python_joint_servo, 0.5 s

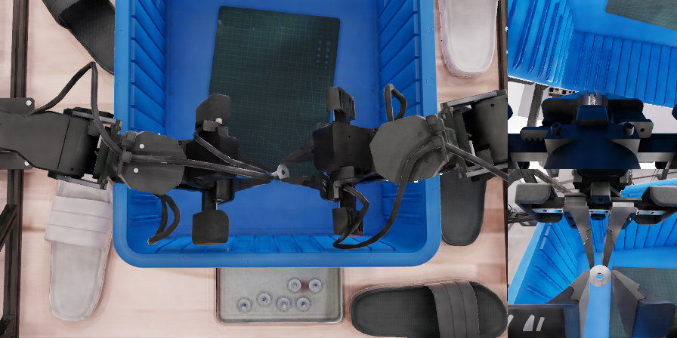R joints 13 79 60 -12 5 14, -81 -41 241, -11 84 -53, 99 2 -17, 20. L joints -13 90 60 0 -6 -15, -86 -3 213, -9 -87 -48, 98 0 -17, 9. Camera -118 -7 861, 6 2 -100, 0 -100 -2
right.servo_j([0.231, 1.378, 1.042, -0.217, 0.087, 0.250])
right.gripper.move(0.020)
left.servo_j([-0.225, 1.568, 1.047, 0.008, -0.110, -0.263])
left.gripper.move(0.009)

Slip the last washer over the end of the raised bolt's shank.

right.servo_j([0.233, 1.392, 1.048, -0.210, 0.089, 0.252])
right.gripper.move(0.000)
left.gripper.move(0.000)
